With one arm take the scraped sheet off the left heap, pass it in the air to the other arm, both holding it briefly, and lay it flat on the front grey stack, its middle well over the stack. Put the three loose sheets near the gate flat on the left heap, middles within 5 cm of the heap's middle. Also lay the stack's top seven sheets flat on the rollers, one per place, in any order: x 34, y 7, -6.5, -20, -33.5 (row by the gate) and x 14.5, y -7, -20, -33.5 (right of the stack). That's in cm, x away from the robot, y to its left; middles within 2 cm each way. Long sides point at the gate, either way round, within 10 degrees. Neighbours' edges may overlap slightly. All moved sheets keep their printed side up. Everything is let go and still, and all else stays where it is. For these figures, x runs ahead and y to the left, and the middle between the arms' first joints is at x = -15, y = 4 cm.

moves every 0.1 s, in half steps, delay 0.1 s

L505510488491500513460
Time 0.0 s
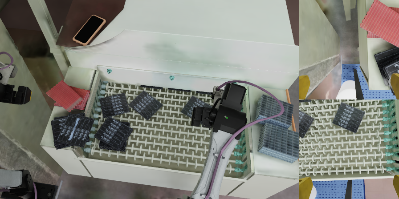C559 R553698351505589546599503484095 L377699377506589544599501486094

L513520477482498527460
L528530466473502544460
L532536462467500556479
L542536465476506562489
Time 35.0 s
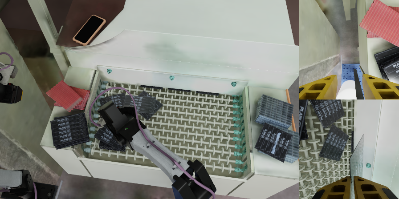C559 R473717371499565576502424565003 L377699377506589544599501485029

R352462445494458494500
R348474448498462496500
R345484450500466498500
R343510450500470498500
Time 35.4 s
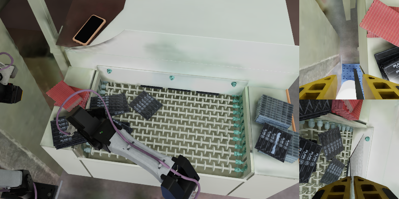C559 R444709363480563575492423563003 L377699377506589544599501485029

R343530452500474498500
R359546457502478500500
R373550462502482502500
R417546479504488506500
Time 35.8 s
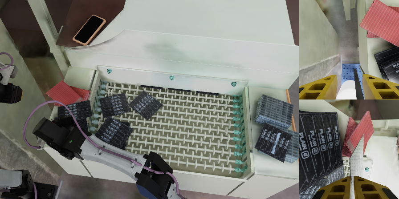C559 R421715356470563571483423561003 L377699377506589544599501485029

R449538493504494508500
R484536501
R500546502500500500500
R510554495498500494500
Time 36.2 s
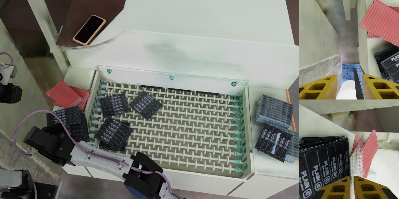C559 R412722354465562571483422560003 L377699377506589544599501485029

R513548491496500494500
R513546489496500494514
R515546485496500492506
R517540485495500490500
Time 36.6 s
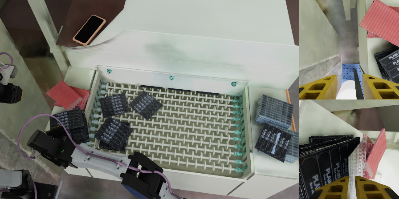C559 R413728354467563570481423561009 L377699377506589544599501485029

R515528487497500492500
R517516487498502494513
R523514485497504492513
R524510464497496488507
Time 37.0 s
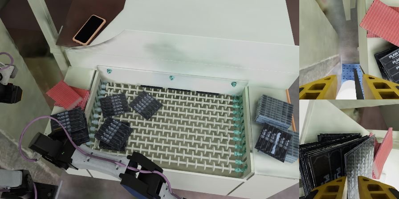C559 R414731353468565569480424562016 L377699377506589544599501485029

R527508446495488482500
R541488447493464478500
R553458457488444477500
R588428490495432484540
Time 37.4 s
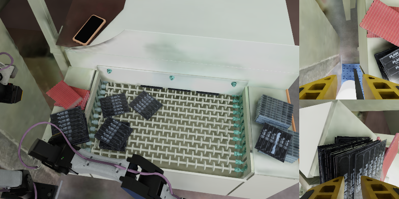C559 R415732345464569563468428561019 L377699377506589544599501485029

R612412521501430492540
R633462542509430491540
R625510542513426491530
R616574529513426483520
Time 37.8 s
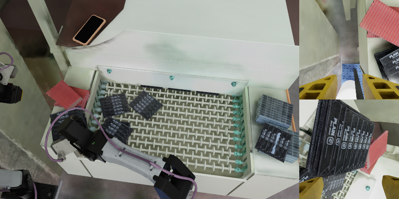C559 R434721352452569554454428552076 L377699377506589544599501485029

R610606523511428479505
R605610519509446479500
R601598520509462483500
R589580508501482488500
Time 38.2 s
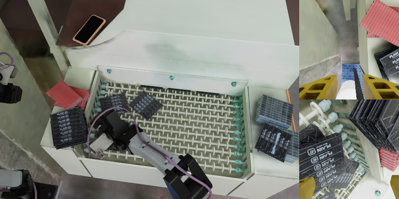C559 R456739360450575542435435540088 L377699377506589544599501485029

R584572501491500489500
R552542491492500493500
R529522486494498496500
R513510483496494498500
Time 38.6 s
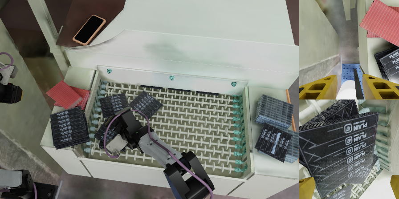C559 R467749363454579541432439542088 L377699377506589544599501485029

R511510481496494498500
R509512479496494498500
R511512479496494498500
R509508481498496498500
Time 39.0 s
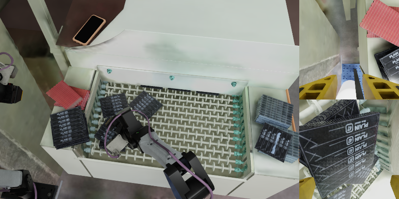C559 R467750362454580539431440541088 L377699377506589544599501485029

R507502490
R504498496
hold
R502504498
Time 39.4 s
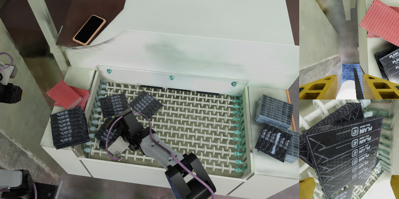C559 R468750361453579539431440540088 L377699377506589544599501485029

R504504498
R504504498
hold
hold
hold
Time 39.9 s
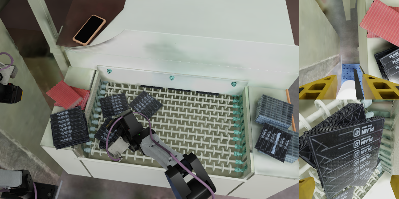C559 R468750361454580539431440540088 L377699377506589544599501485029

hold
R506526502495502490500
R510552501493502482500
R512578501488502475500
R512596499486502471500
R508582499488500477500
R498556500491498485500
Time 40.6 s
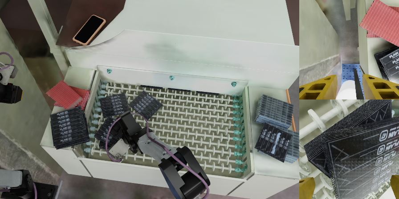C559 R470760361462586534426449545088 L377699377506589544599501485029

R496528496497496492500
R496516494500494496500
R513516481498494496500
R530516470498492496500
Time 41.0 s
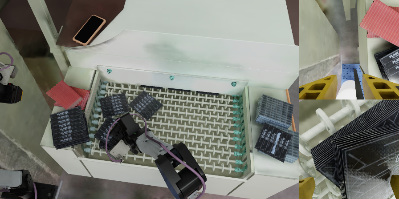C559 R471763361464587533425452545088 L377699377506589544599501485029

R549516459496494494500
R559516452494494492500
R557516456492498493500
R553516459492500493500
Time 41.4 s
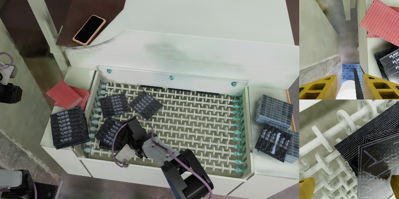C559 R478763355463587533424451543088 L377699377506589544599501485029

R536510470492502495500
R523504479492504497500
R494488498496502504500
R471474516503502510500
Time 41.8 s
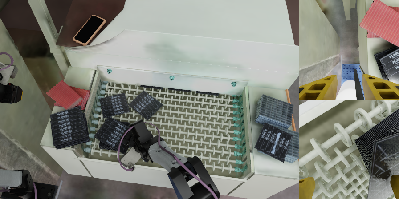C559 R482763353464588533424453544088 L377699377506589544599501485029

R461468522505502514473
R454464531507502514473
R465476522505500510463
R475490512502498506477
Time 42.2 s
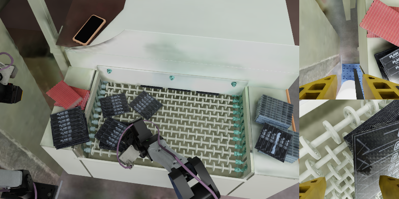C559 R479759355461585536427448544050 L377699377506589544599501485029

R486490501505498512460
R492482499509498521460
R498464496516498531475
R503452492518500537489
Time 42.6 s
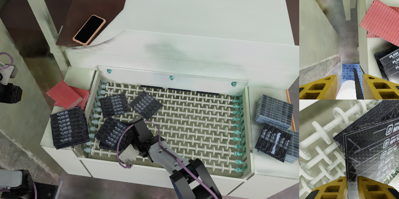C559 R478756355455581539430442540010 L377699377506589544599501485029

R509448491516500535492
R509440491516498535494
R510420497514498529495
R512408499512498523500
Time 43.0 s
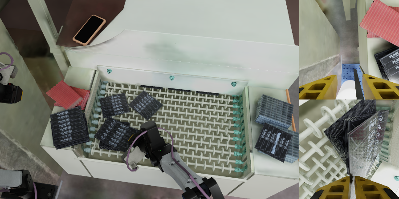C559 R482748353444569546440428535004 L377699377506589544599501485029

R504430500505496516500
R494458500501496510500
R488480503500494506500
R488488503
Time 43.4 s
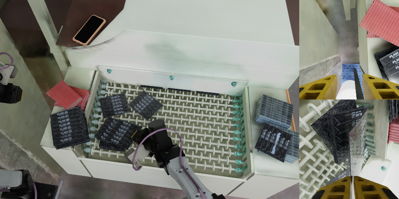C559 R484740353439563549446422533003 L377699377506589544599501485029

R488486507
R491486509
R491486509
R493488508
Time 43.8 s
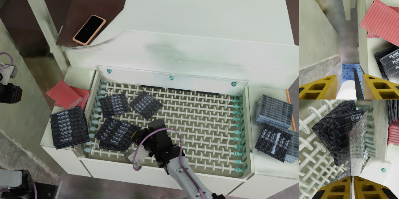C559 R484740353438562548446422532003 L377699377506589544599501485029

R496492506
R496496504
R498498502
hold
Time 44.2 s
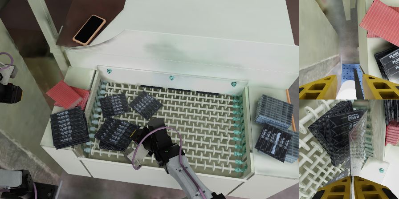C559 R483739353437562548447421532003 L377699377506589544599501485029

R498498502
R498496502
R500496502
R500498502
hold
R540502491492520495506
R579504481483540491500
R632500470479570489500
R668502459477590487500
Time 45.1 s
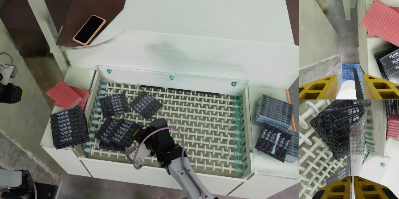C559 R488736353442562553449422536003 L377699377506589544599501485029

R676516461481596491500
R668532465486594495500
R654552468490586497500
R644556471494580498500
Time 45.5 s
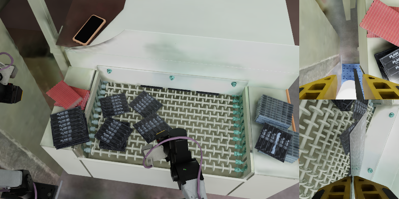C559 R513730351471561574469421553003 L377699377506589544599501485029

R633558476500570500500
R627556480506562500500
R620558488510550497500
R614558495512540495500
